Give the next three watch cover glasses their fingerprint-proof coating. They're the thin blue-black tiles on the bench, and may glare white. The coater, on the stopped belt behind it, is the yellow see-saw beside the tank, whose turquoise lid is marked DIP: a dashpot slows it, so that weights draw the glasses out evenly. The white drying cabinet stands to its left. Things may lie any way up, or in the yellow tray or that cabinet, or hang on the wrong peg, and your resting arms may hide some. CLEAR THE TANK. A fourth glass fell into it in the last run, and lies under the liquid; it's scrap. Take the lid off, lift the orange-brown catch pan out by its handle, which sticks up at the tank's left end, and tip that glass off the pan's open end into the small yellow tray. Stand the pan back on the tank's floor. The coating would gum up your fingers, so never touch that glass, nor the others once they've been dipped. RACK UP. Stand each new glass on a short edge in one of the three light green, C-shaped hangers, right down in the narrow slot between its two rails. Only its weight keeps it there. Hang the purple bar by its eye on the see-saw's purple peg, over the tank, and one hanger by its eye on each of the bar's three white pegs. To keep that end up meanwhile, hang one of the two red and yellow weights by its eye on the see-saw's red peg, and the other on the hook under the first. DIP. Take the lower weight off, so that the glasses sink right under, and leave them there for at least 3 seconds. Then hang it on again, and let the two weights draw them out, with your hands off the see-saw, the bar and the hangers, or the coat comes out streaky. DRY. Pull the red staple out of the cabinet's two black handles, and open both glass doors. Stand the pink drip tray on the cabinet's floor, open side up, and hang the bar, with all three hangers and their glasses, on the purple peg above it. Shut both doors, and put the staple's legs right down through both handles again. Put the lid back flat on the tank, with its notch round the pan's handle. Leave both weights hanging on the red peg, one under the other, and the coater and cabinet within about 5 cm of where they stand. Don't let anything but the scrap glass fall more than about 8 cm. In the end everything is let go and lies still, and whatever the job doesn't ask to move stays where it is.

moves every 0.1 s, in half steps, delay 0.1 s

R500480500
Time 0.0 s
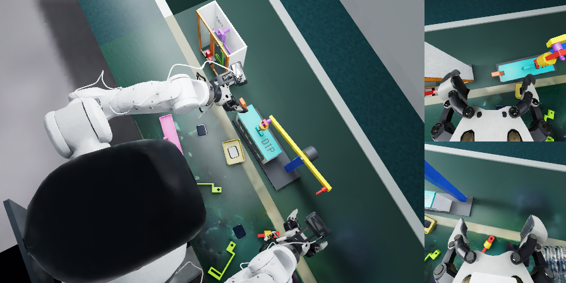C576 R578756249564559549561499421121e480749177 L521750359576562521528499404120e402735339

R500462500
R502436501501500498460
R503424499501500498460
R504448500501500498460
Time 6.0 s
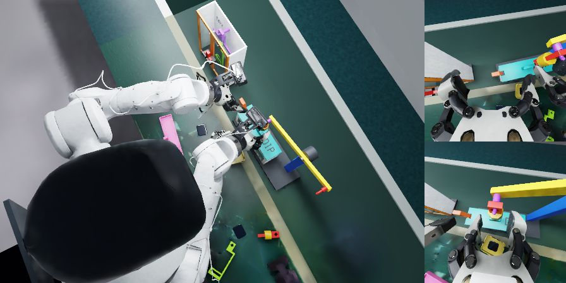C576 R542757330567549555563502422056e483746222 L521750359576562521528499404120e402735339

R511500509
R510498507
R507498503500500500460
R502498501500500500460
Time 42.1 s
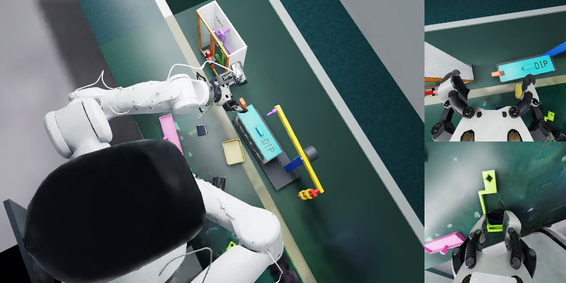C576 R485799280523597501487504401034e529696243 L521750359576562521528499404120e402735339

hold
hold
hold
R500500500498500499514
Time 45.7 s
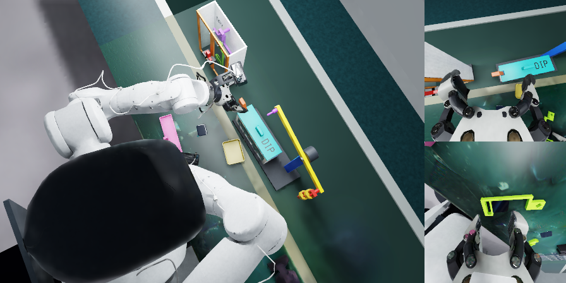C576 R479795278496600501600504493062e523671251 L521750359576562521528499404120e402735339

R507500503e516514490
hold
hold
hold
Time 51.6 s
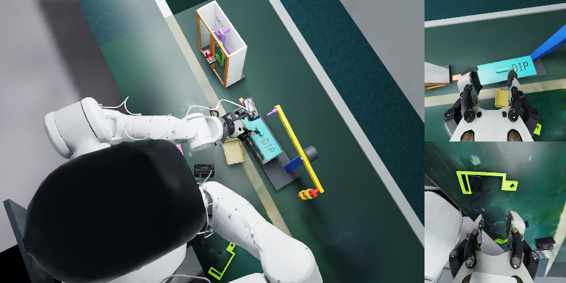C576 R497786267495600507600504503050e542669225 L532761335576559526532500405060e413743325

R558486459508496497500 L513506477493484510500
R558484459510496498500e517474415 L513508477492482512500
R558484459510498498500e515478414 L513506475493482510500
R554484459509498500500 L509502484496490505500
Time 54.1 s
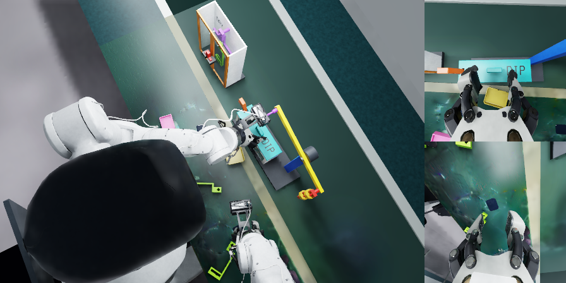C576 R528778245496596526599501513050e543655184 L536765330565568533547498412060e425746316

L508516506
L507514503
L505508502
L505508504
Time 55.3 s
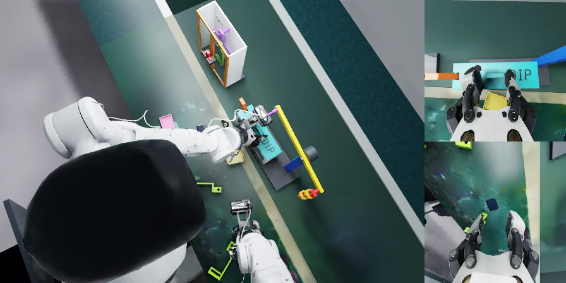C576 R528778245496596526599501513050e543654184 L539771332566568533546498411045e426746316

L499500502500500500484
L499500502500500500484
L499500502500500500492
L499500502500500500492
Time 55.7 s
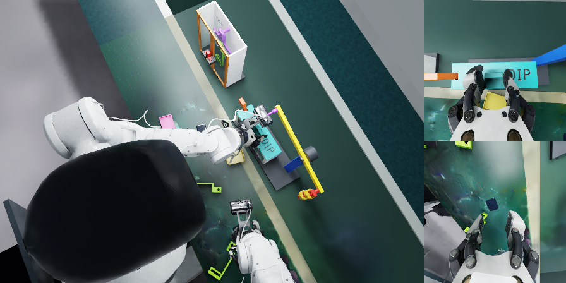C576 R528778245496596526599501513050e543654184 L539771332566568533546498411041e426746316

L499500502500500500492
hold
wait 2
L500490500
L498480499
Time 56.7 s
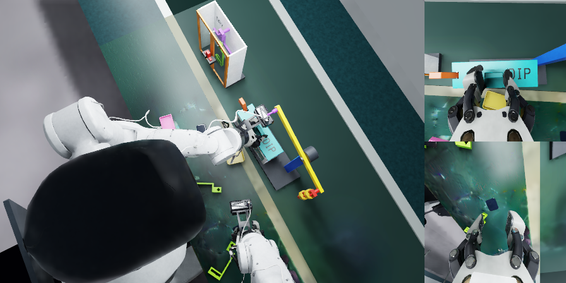C576 R528778245496596526599501513050e543654184 L539768330565568534547499412041e427746315

L474488455
L452488452
L455492460
L449496477e447500476
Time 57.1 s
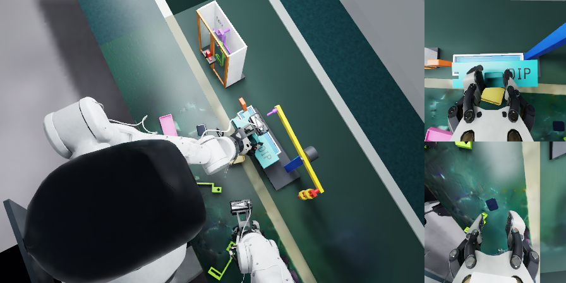C576 R528778245496596526599501513050e543654184 L533766323565568534547499412041e422746313

L435496488e431498477
L425500492
L432502513
L441506533
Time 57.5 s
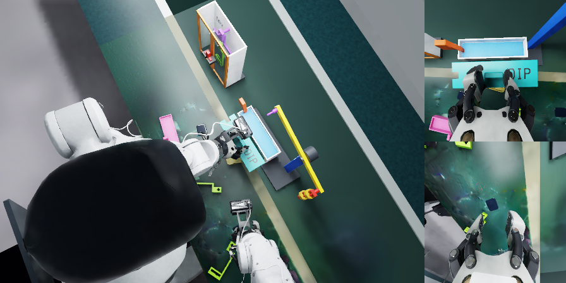C576 R528778245496596526599501513050e543654184 L520766321565568533546499411041e410745311

L444508545
L463506529
L462506531e454484503
L455506537e445476506
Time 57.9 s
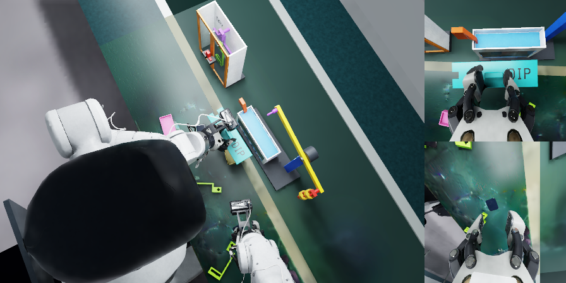C576 R528778245496596526599501513050e543654184 L511768328565568533546499411041e398741315

L443510549
L462504531
L462504531
L455506537
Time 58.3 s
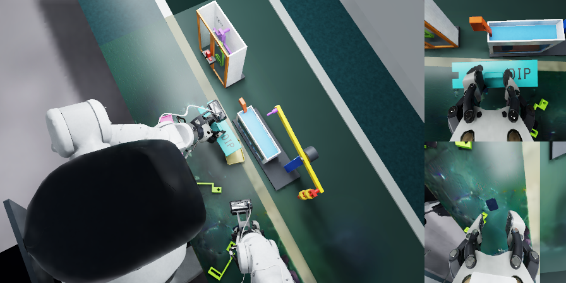C576 R528778245496596526599501513050e543654184 L502770335565568533546498411041e387736317

L443510549
L462506531
L462506531
L455508537
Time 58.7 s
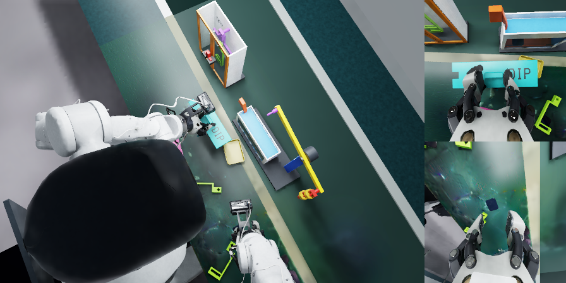C576 R528778245496596526599501513050e543654184 L493772343565568533546498411041e378729318

L443510549
L461506533
L461506533
L454508538
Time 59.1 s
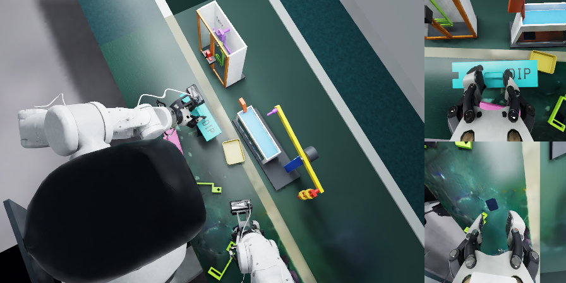C576 R528778245496596526599501513050e543654184 L484774350565568533546498411041e370722318

L443514549
L461510533
L459508532
L454508538
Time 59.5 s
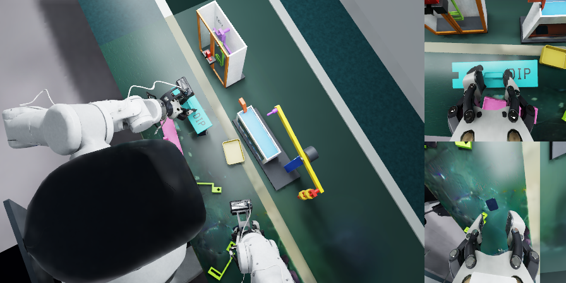C576 R528778245496596526599501513050e543654184 L475775358566568533546498411041e365715317

L440514550
L458510534
L459510532
L454510538
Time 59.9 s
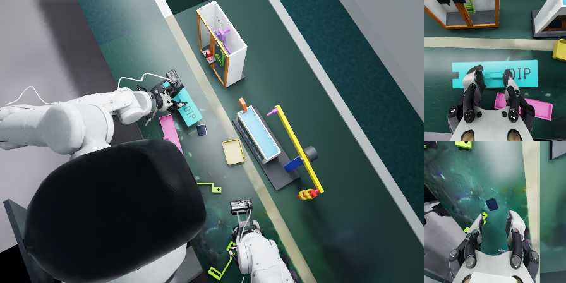C576 R528778245496596526599501513050e543654184 L466777365566568533546498411041e361710316

L440514550
L458508534
L461508533
L454510538
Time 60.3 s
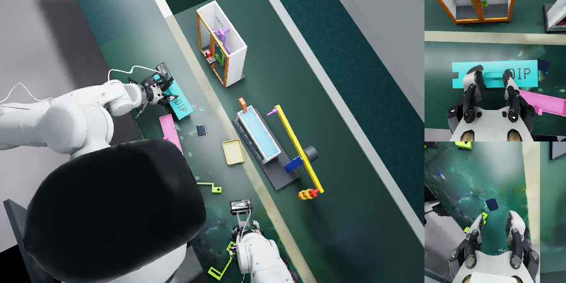C576 R528778245496596526599501513050e543654184 L457779373566568533546498411041e359706315

L440514550
L459510532
L461508533
L456508539
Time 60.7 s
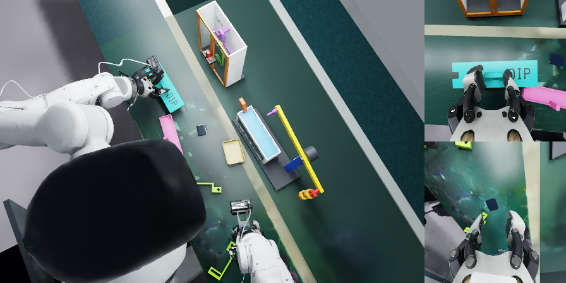C576 R528778245496596526599501513050e543654184 L448781380565568533546498411041e357703315

L446512546
L458508534
L472516522
L481522518
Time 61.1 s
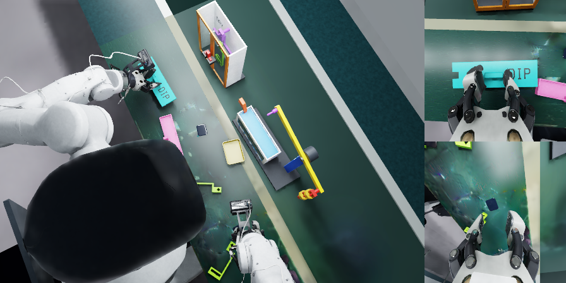C576 R528778245496596526599501513050e543654184 L439783388565568533546499411041e357702316

L485524513
L490518508
L492514507
L495512506
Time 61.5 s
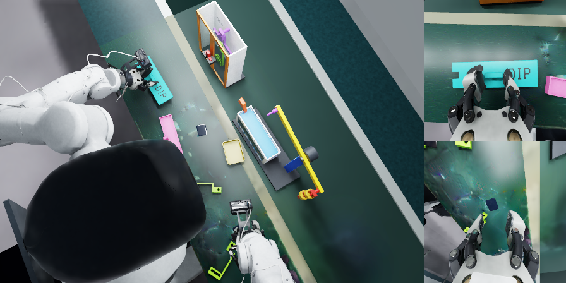C576 R528778245496596526599501513050e543654184 L436787390565568533546499411041e358703318

L496512505
L496512505
L496510505
L497508503
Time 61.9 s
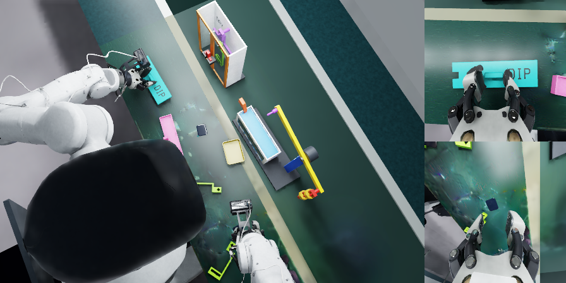C576 R528778245496596526599501513050e543654184 L434790392565568533547499411041e358704318

L500504500
hold
L503500497
L503500497
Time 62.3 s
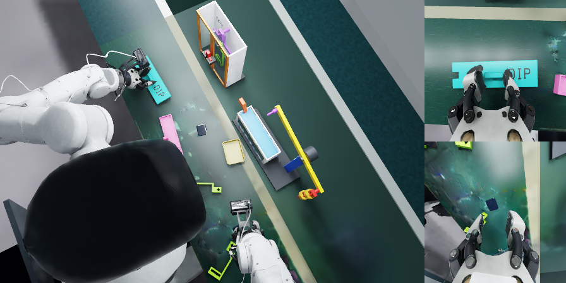C576 R528778245496596526599501513050e543654184 L434790392565568533547499411041e359704319

hold
hold
L501504498
L501508498498500499490
L501510498
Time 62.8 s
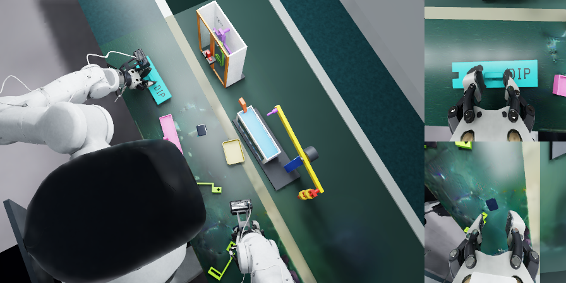C576 R528778245496596526599501513050e543654184 L434791392565568533546498411041e359704319

L500510500
L500506500
L500500500
hold
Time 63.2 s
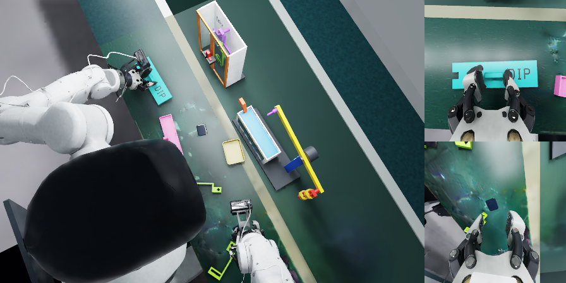C576 R528778245496596526599501513050e543654184 L435792392566568533546498411041e359705319

hold
hold
L500502500500500500520
L500502500500500500520
L498500499500500500514
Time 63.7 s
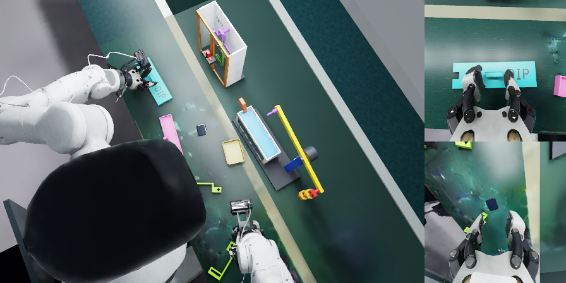C576 R528778245496596526599501513050e543654184 L435792392566568533546498411051e359705319

hold
hold
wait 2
L503474499
L505446498504502500500
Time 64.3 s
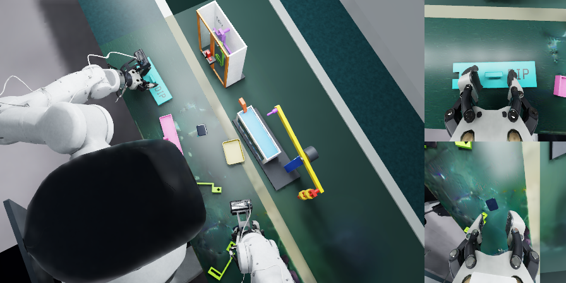C576 R528778245496596526599501513050e543654184 L435791392566568533546498411059e359705319

L528446491518508499492
L547464480528512502492
L560478470533516500487
L562486469533516500491
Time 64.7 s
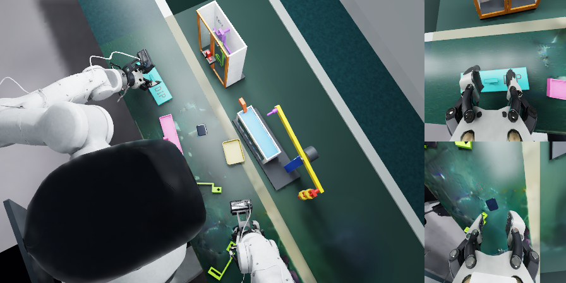C576 R528778245496596526599501513050e543654184 L441782390567563538540512409050e358703316

L562490469531516499495
L564488470531516499500
L564490470531516499500
L564490470531516499500
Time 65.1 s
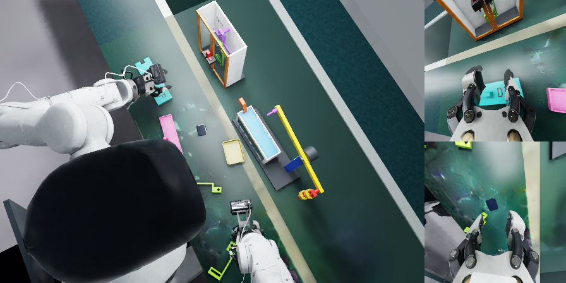C576 R528778245496596526599501513050e543654184 L453780384572554544529535411044e359706316

L564490470531516499500
L566490471531516499500
L565490473531516499500
L563490472531516499500
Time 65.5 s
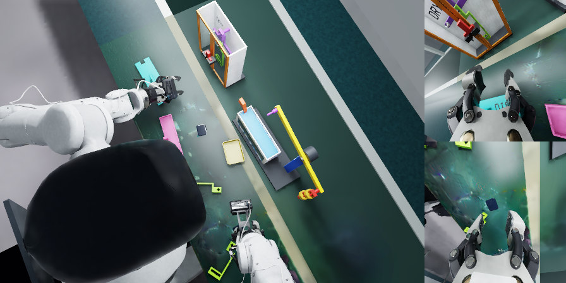C576 R528778245496596526599501513050e543654184 L465778378577543547519556419044e363712318

L561492473531516499500
L561492473533516500500
L560492475532514502500
L563492474532514502500
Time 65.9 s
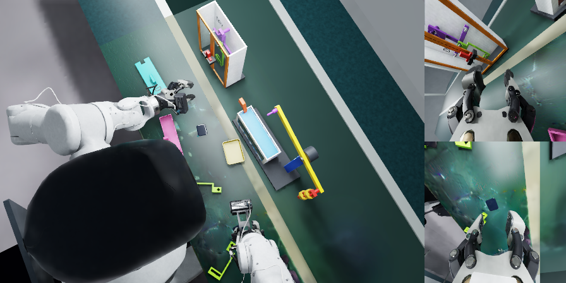C576 R528778245496596526599501513050e543654184 L477776373583531547509574434044e368718320

L563490474533516500500
L562490475533516500500
L561492477532516502500
L562490475531516499500
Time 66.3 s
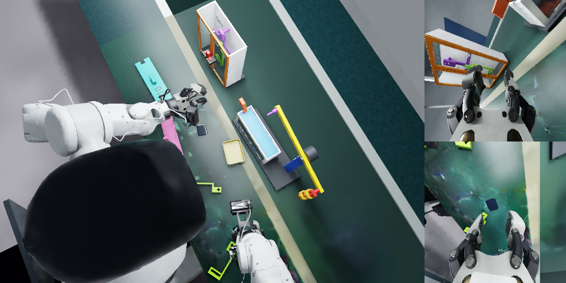C576 R528778245496596526599501513050e543654184 L490774367588521543502589454044e374724323

L562490475531514499500
L562490475533514500500
L537492486518508499500
L532494488515506500500
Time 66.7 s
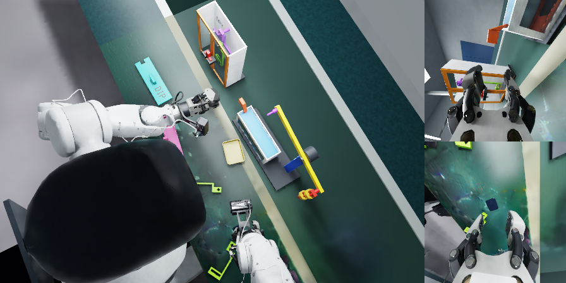C576 R528778245496596526599501513050e543654184 L501772362592512537498597475044e381729326

L535496485522508501500
L538494484520510500500
L523496493510506498500
L518496495507504499500
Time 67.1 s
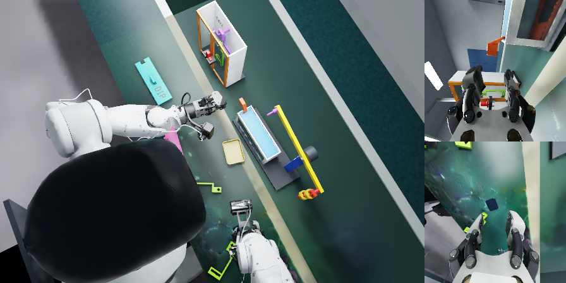C576 R528778245496596526599501513050e543654184 L507772359594508533496599487044e385732327

L519496493511504501500
L521496492511504501500
L518498495507504499500
L516498494507504499500
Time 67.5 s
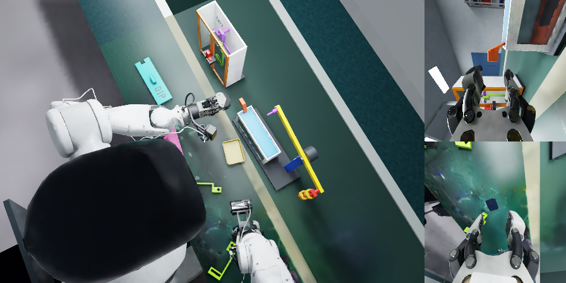C576 R528778245496596526599501513050e543654184 L511771358595506530495600494044e388733328

L514496493509502500500
L514496493507502499500
L513498495504502500500e510498516
L507498499e506496516
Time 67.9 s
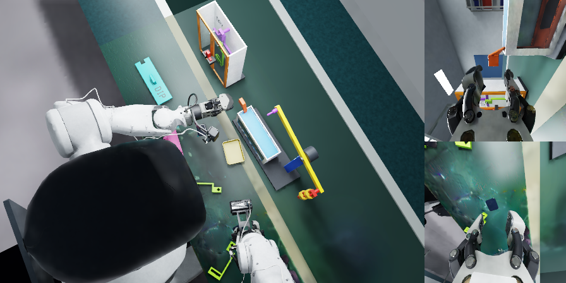C576 R528778245496596526599501513050e543654184 L513771357596505529495600500044e389734329

L503498499
hold
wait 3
L517498506
L532498508501502498500
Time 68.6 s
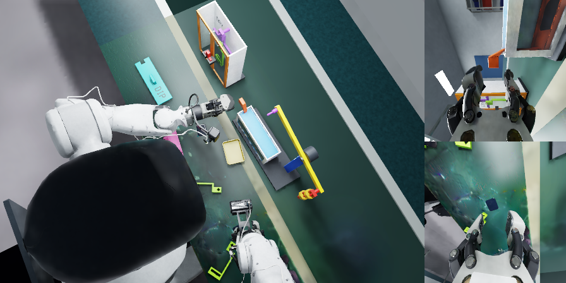C576 R528778245496596526599501513050e543654184 L514771356596505528495600501044e391734330

L534496507
L526498505
L521500503e518502515
L517500501e514500517
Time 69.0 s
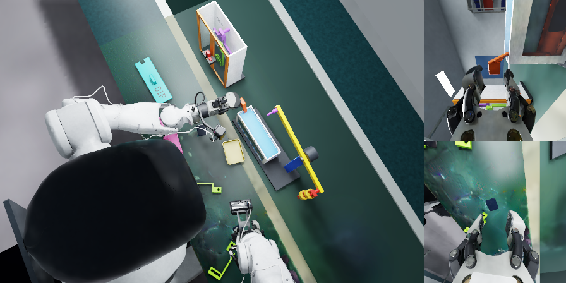C576 R528778245496596526599501513050e543654184 L520770358596504528496600501044e395735332

L513500501
L512500503
L514500504
L514500504
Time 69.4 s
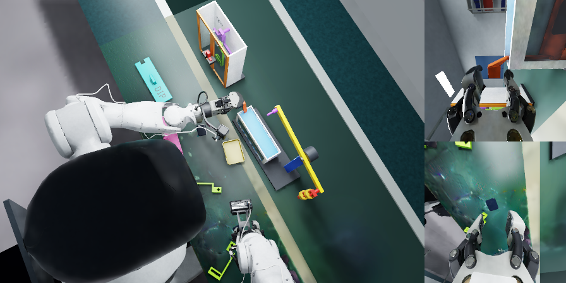C576 R528778245496596526599501513050e543654184 L522770359596503527496600501044e397736333

L511500501
L507502499499500502460
L503502497499502502460e503496508
L501500498500502500469
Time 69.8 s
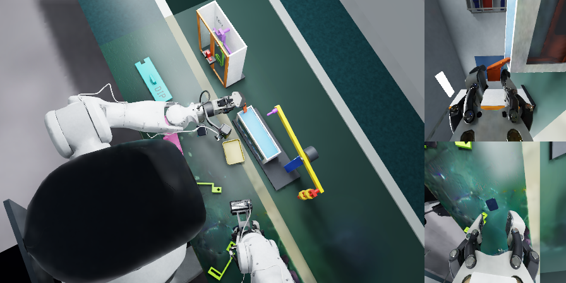C576 R528778245496596526599501513050e543654184 L524770359596504527495600501029e399736334

L500498500500500500473
L500498500500500500473
L500498500500500500473
hold
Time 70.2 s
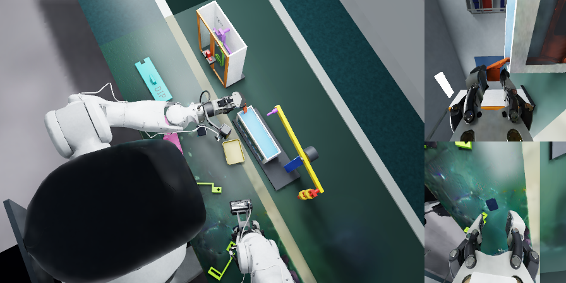C576 R528778245496596526599501513050e543654184 L524770359596504527495600501028e398735335

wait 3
L500474500
L498448499
L496428498
L496428498
L497428497
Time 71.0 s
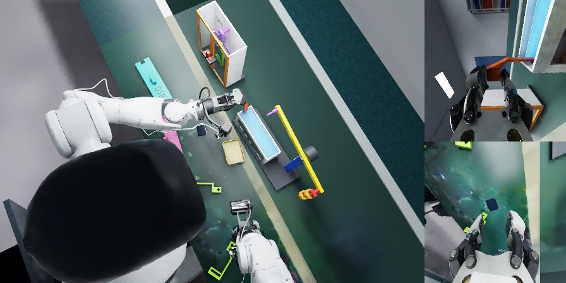C576 R528778245496596526599501513050e543654184 L524760359596505527495600501028e395733337

L497430497
L496442498
L498456499
L490468498
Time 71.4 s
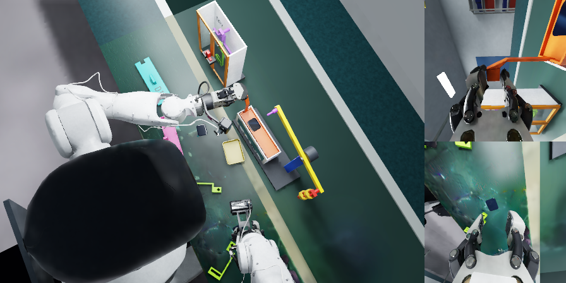C576 R528778245496596526599501513050e543654184 L524748358596505527495600501028e391729340

L483472494
L459484484
L438494476
L452502480e462466507
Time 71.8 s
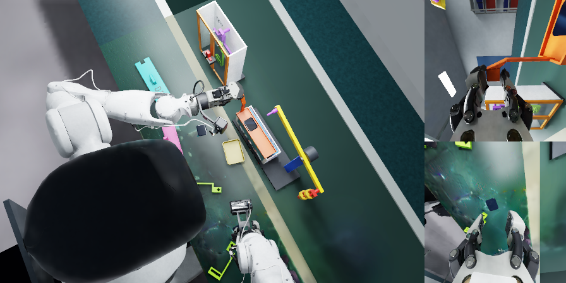C576 R528778245496596526599501513050e543654184 L518743356596504527496600501028e386725341

L450504490502500501490e464460512
L435502492505500502490
L428508494506500505490
L434510514510500507490
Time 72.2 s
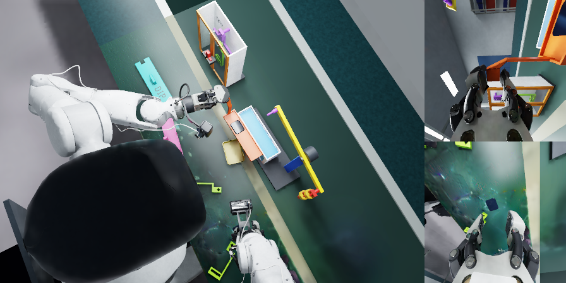C576 R528778245496596526599501513050e543654184 L506743353596504527495600503028e377716342

L439516533515500511490
L442516541517498512490
L472510522521508512490
L502504505527518512490
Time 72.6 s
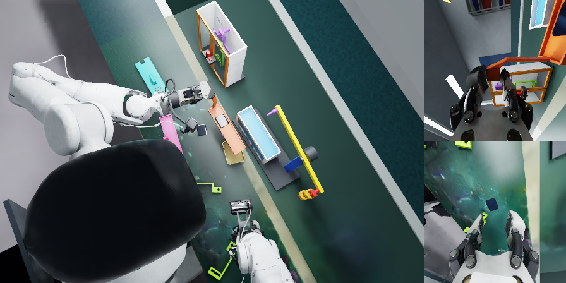C576 R528778245496596526599501513050e543654184 L495745358596508527488598513028e372705345

L531494490528524511490
L547492480526526510490
L555486477527526508490e543490546
L556488477527526508490e545490547
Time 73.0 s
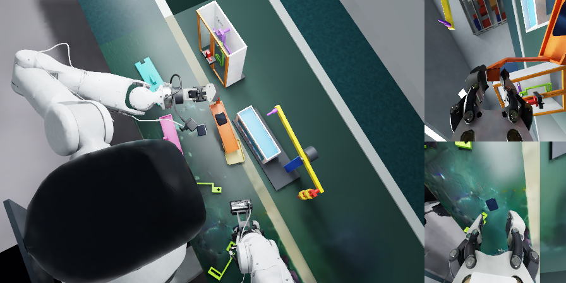C576 R528778245496596526599501513050e543654184 L502744356599512512485593534028e376701352

L550486472527524508490
L545482470525520507490
L529478460524510505490
L518472456523504502490
